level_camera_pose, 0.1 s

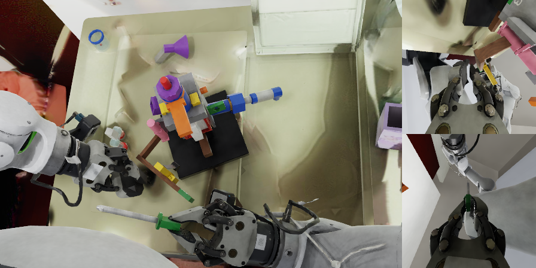R -176 586 87, -85 -49 16, -32 26 -91, 10. L -274 704 183, 58 81 -12, 71 -43 56, 0. Camera 847, -21 92 34, 97 23 0
R456647272415451516468526409010 L432676296558581488571457556000

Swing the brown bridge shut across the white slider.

R458647271420450532454518413000
